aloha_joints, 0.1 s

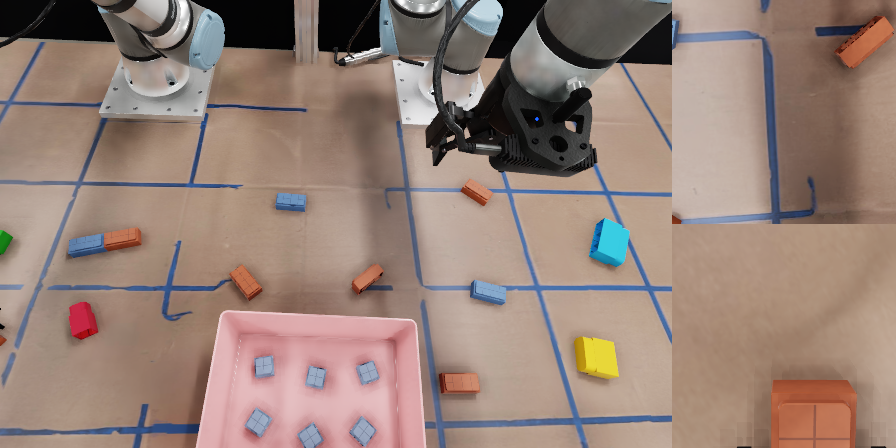R joints 64 -54 93 -130 -90 95, 648 -543 14, 0 0 -100, -86 51 0, 50. L joints -90 -95 -88 -95 87 3, 487 230 315, -15 -6 -99, -4 -100 6, 88. Camera 812 19 714, -49 6 -87, 2 100 6
[-1.565, -1.653, -1.539, -1.665, 1.517, 0.057, 1.00, 1.117, -0.940, 1.622, -2.268, -1.570, 1.655, 0.57]

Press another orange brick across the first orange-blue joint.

[-1.565, -1.653, -1.539, -1.665, 1.517, 0.057, 1.00, 1.117, -0.940, 1.622, -2.268, -1.570, 1.655, 0.11]
